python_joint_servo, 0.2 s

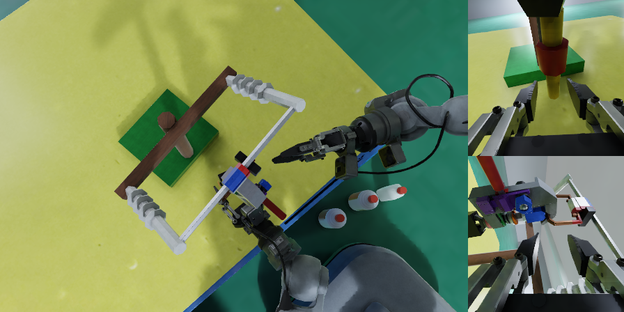R joints 6 27 -73 97 -32 22 49, 495 -55 327, 40 88 26, -11 -24 97, 40. L joints 49 -68 26 -97 -34 8 -52, 557 47 77, 94 -2 -33, -3 -100 -3, 38. Camera 463 91 957, 14 -13 -98, -67 -74 0
right.servo_j([0.101, 0.472, -1.283, 1.684, -0.552, 0.384, 0.854])
right.gripper.move(0.040)
left.servo_j([0.861, -1.185, 0.452, -1.701, -0.599, 0.135, -0.900])
left.gripper.move(0.038)

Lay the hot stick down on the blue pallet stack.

left.servo_j([0.837, -1.057, 0.476, -1.724, -0.612, 0.087, -0.721])
